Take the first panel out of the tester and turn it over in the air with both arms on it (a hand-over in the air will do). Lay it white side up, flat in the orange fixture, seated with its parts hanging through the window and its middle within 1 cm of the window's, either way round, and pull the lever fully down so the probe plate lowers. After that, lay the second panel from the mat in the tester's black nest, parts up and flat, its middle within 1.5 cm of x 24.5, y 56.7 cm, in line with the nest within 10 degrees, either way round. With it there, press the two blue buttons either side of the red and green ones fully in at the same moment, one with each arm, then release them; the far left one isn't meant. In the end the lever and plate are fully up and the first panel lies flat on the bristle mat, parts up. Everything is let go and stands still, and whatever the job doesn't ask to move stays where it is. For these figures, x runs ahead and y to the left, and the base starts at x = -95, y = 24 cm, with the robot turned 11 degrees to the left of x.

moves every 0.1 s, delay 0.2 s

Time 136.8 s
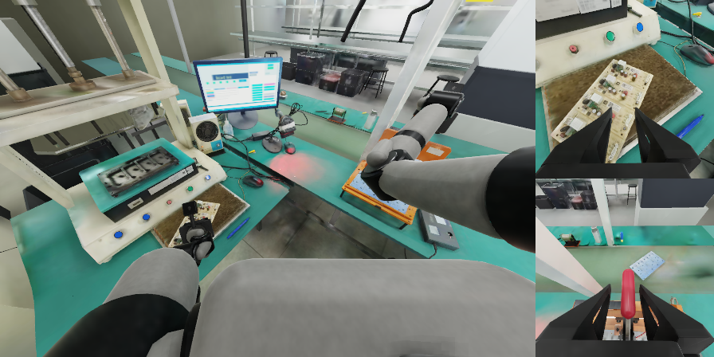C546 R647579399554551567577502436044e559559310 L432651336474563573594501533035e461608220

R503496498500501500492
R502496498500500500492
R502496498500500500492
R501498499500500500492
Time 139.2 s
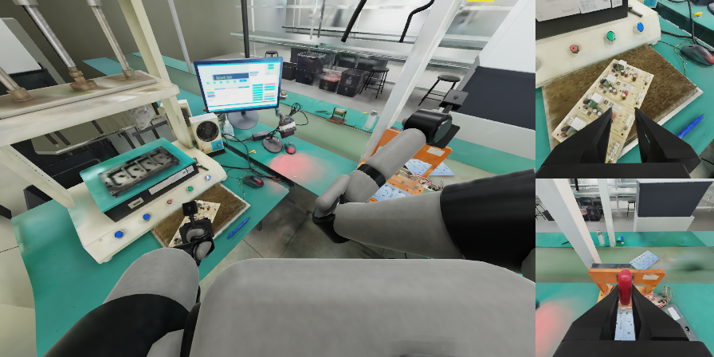C546 R630575377557542571577502436018e536580299 L432651336474563573594501533035e461608220

R490544486
R493547489499501500500
R495540492497501502500e502517479
R497542493496501503500e509519479
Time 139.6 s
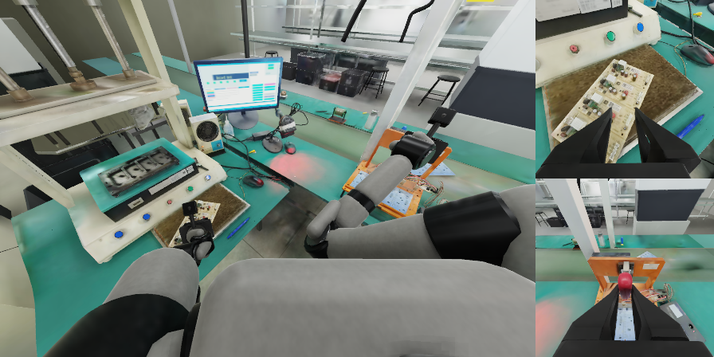C546 R625583371560533573577502436018e532591288 L432651336474563573594501533035e461608220

R499535498497499501500
R499533499498500500500
R499527498
R499523498e511511488
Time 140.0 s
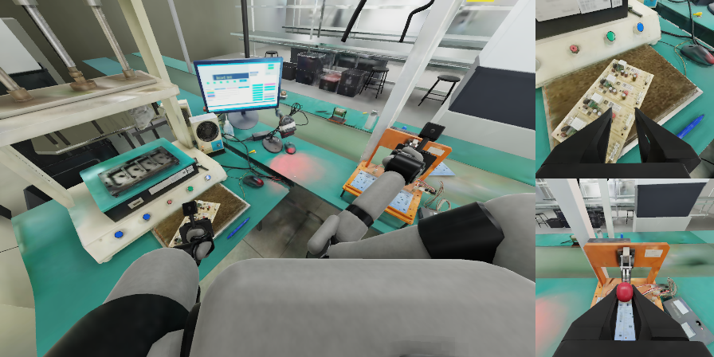C546 R624594371560533573577503436018e532597282 L432651336474563573594501533035e461608220

R501517499e514512487
R500518500
R500516500498500500500
R500516500
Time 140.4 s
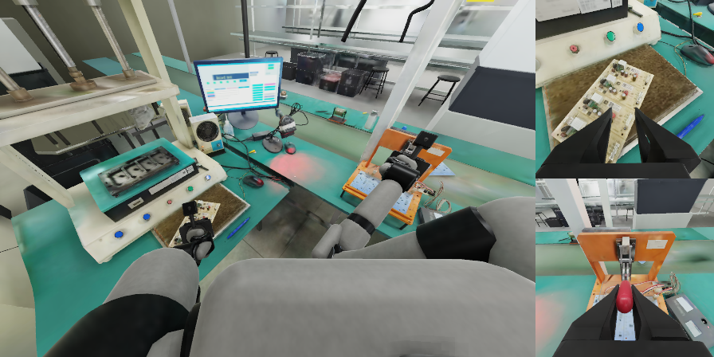C546 R624600371560534572576503435018e535600279 L432651336474563573594501533035e461608220

R499514500e508506492
R499514499e509506491
R499515498
R498514499
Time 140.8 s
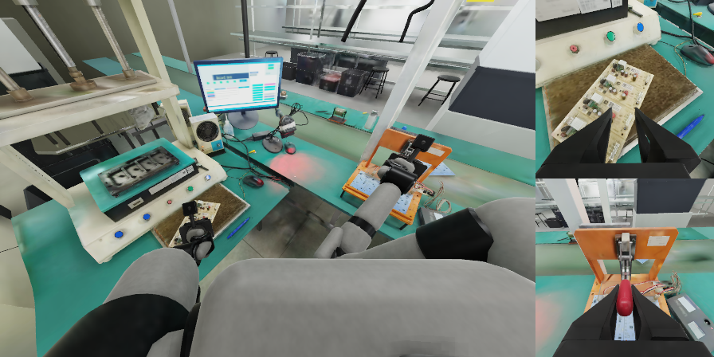C546 R625602371561533572576503435018e536601277 L432651336474563573594501533035e461608220

R498514498
R498513498
R498513498
R498513498e504503494
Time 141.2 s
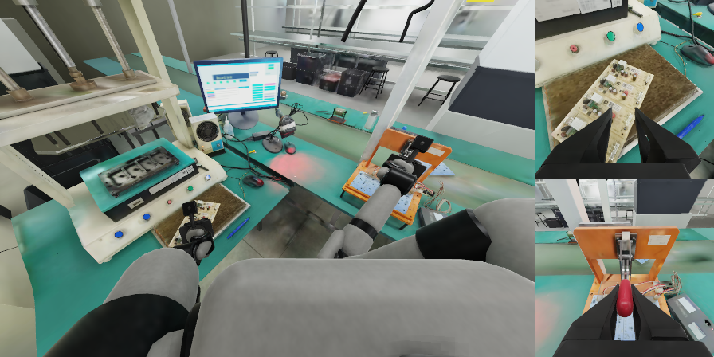C546 R625603371561532572576502435018e537602276 L432651336474563573594501533035e461608220

R498513498e504503494
R498511498
R498510497
R497510497
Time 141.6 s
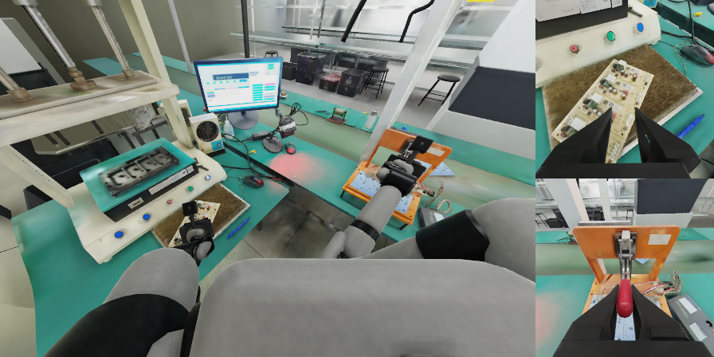C546 R625603371561532573576503435018e539602276 L432651336474563573594501533035e461608220

R498509498
R498509497
R498509498
R498509497
R498509498
R498509498
R498509497
R498509497
R498509498
R498509497
R498509498498500501490 L499501504
R498509497 L497503508
R498509497498500501514 L496507516500501501489e509505518
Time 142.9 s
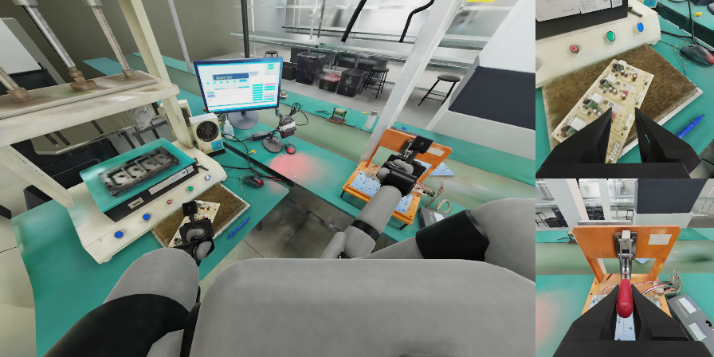C546 R625604371561532573576502435018e539602275 L432651336474563573594501533035e462608221

R499509497498500501511 L495509524501501501489e512507525
R498504496498500501523 L497509524501500500490
R498487499501500500515 L496507522
R497473497502500499509 L497505516
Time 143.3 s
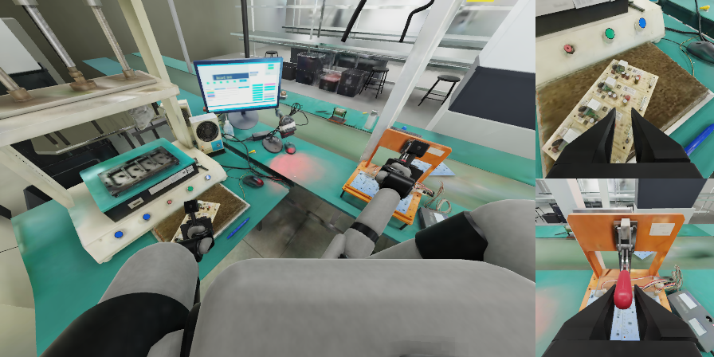C546 R624609370560537571576502435031e539603274 L429655341473563573595503532023e464610226

R495468496503500498500e504502497 L499504512e512503512
R495472497502499498500e505502497 L501502508e516503509
R497479496 L501501505
R497482497 L499500503
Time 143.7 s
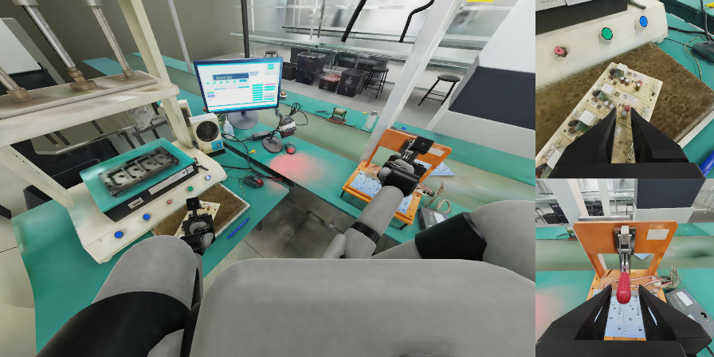C546 R623603368560536571576503435042e539603274 L429658346473563573595504532022e465611232

R497478499 L499499503
R498480499 L499498504
R498482499 L499497504e509501505
R498484501 L499498503e511501505
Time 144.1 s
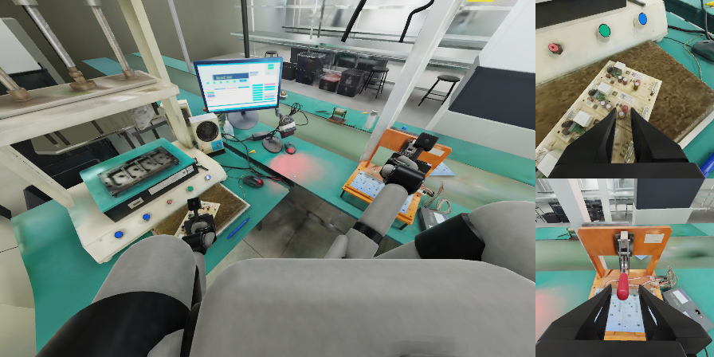C546 R622600367559538571576503435042e539604273 L429659346473563573595503532022e467612233

R498484501 L499498502
R498484500 L498498501
R497482500502499498500 L498497501
R498485501 L498497501500500500478
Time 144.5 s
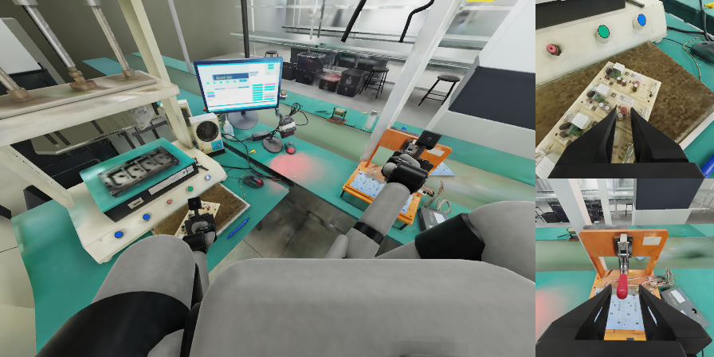C546 R621597365560538571576503435042e539604273 L429659347473563573595503532022e470612234

R499488502 L499498502500501500478
R500490502 L499498502501501500490
R500490502 L499497502501500500493
R500490502 L499498501500500500493
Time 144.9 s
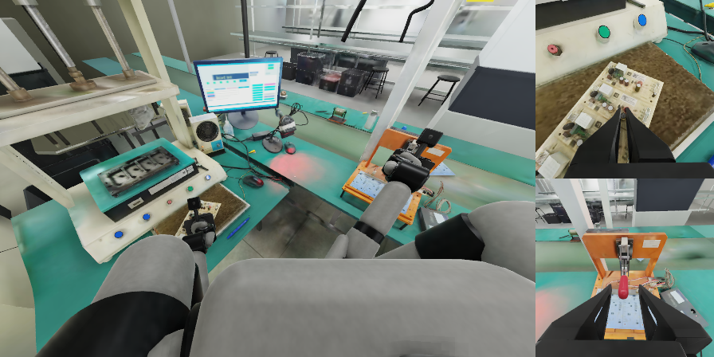C546 R621595365560537571576503435042e540604273 L429659347474563573595503532008e470612234

R500490501 L499498501500500500492
R500490502 L499497501
R499492502 L499497502
R499493502 L499498501
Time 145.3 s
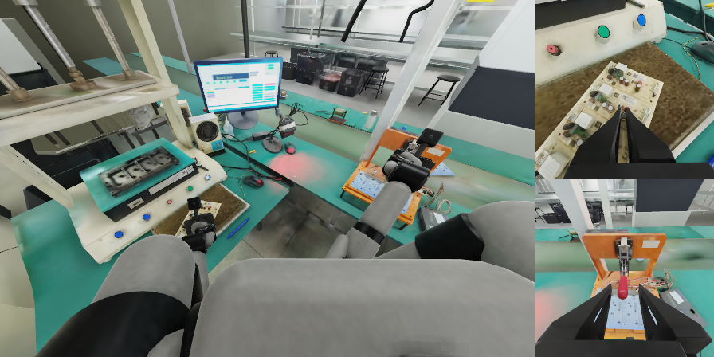C546 R621595365560537571576502435042e540604273 L429659347474563573595503532008e470612234

R499494501 L499498501
R500493501 L499498501
R500493502 L499498501
R499493502 L499498501
R500493501 L499498501
R500493501 L499498501
R499493502 L499498501
R500493502 L499498501
R500493502 L499498501
R499493501 L499498501
R496493503501498498500 L499495501
R493492505501496498500 L499492501
R486491509501491496500 L501485500500501500492
R482492511500488494500 L502477502501503500492
R476493514499485493500 L504467504501507500492
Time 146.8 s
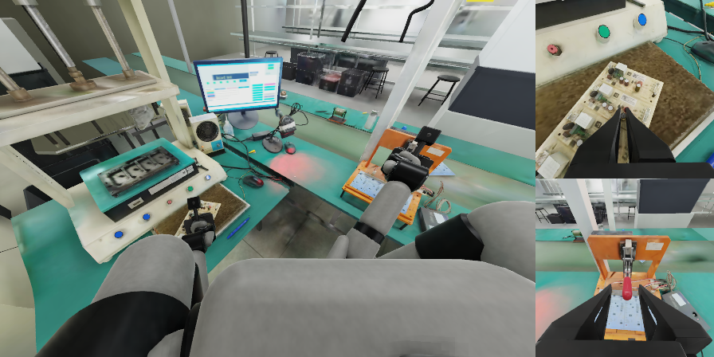C546 R619594366558536573578502437042e540604273 L429659347474563573595503532008e470612234

R475492514499484492500 L505465504500510500492
R482492510500489494500 L503472504501508501492
R484493509500490494500 L505472506501509501493
R480493512500488494500 L508468507500512499493
